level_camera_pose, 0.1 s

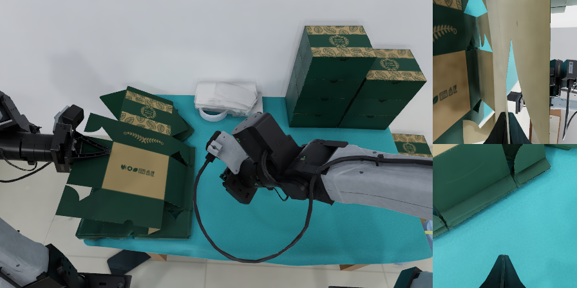R 5 523 257, -54 79 31, 51 1 86, 0. L -260 480 300, 92 37 13, 37 -93 -1, 2. Camera 623, -2 83 55, 100 3 0
R501631314446579531551501586000 L435620325592537513537407499002

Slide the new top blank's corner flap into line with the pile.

R500630310450577539553492584000 L436619326592538512538408502000
